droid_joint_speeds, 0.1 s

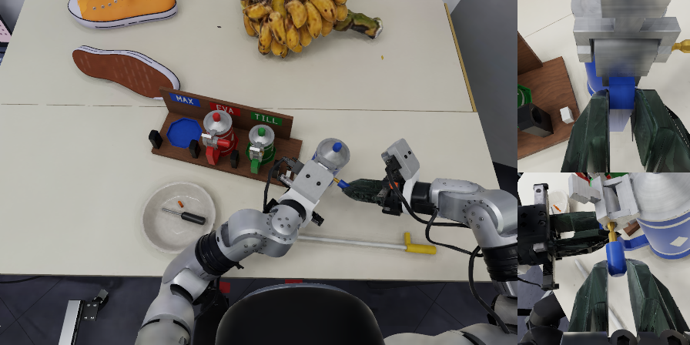R joints -29 -75 7 -7 86 58 33, 278 -145 122, 37 77 -52, 59 -63 -51, 13. L joints -51 10 -38 -16 -69 64 53, 308 -87 89, 69 -50 -53, -62 -78 -8, 14. Camera 79 30 678, 39 -2 -92, -5 -100 0

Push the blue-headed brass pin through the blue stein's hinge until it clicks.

[0.07, -0.06, 0.05, 0.01, -0.04, -0.07, 0.07, 1.00, 0.01, 0.09, 0.03, 0.02, 0.05, -0.01, -0.07, 1.00]
